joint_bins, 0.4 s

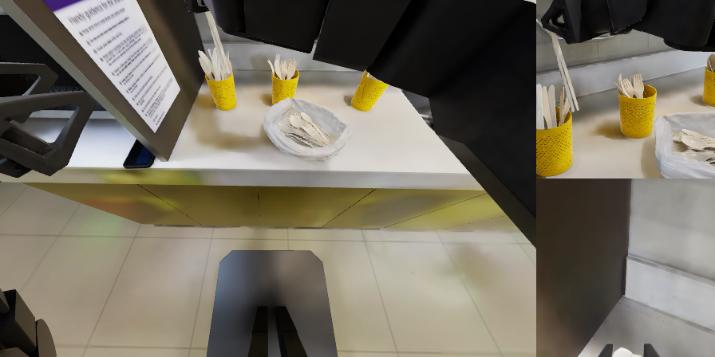R joints -91 -4 84 -71 -79 -49 24, 742 171 290, 89 41 -22, 43 -90 4, 12. L joints -8 -40 40 141 81 -11 -51, 395 266 266, 82 -57 4, -57 -82 0, 99. Torso joints 80. Base. Camera 218 26 363, 51 -1 -86, 0 -100 1

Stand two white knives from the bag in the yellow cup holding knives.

135 118 125 140 134 124 111 14 128 128 128 128 128 128 128 252 128 128 128 128
